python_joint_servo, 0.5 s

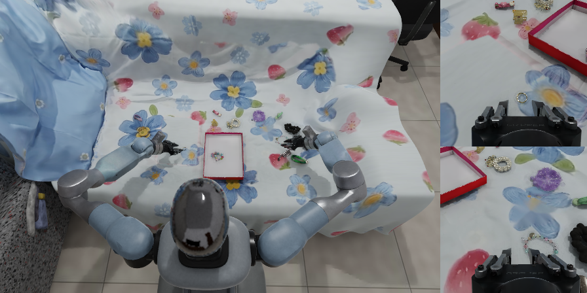R joints 32 37 -103 55 77 1 -43, 623 -388 56, 40 48 -78, 77 -64 0, 29. L joints -16 -36 70 -83 -70 25 13, 597 192 38, 44 -44 -78, -72 -69 -1, 40. Camera -137 -48 1365, 49 1 -87, 1 -100 0
right.servo_j([0.563, 0.640, -1.794, 0.960, 1.341, 0.014, -0.747])
right.gripper.move(0.029)
left.servo_j([-0.271, -0.624, 1.223, -1.453, -1.214, 0.430, 0.229])
left.gripper.move(0.040)

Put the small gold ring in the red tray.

right.gripper.move(0.031)
left.servo_j([-0.231, -0.702, 1.232, -1.375, -1.214, 0.400, 0.219])
